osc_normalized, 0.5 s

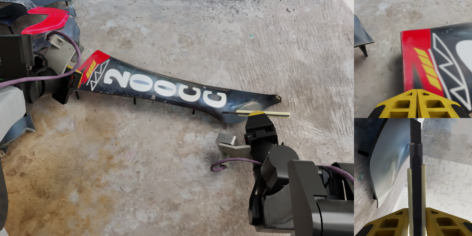R 360 -248 83, 98 -3 -21, 20 33 92, 15. L 472 169 82, 58 -47 -67, -59 -81 5, 0. Camera 4 11 856, 42 -9 -91, -4 -100 8

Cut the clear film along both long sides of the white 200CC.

[-0.021, -0.064, 0.000, -0.021, 0.014, -0.041, 1.00, 0.000, 0.000, 0.000, 0.000, 0.000, 0.000, 1.00]
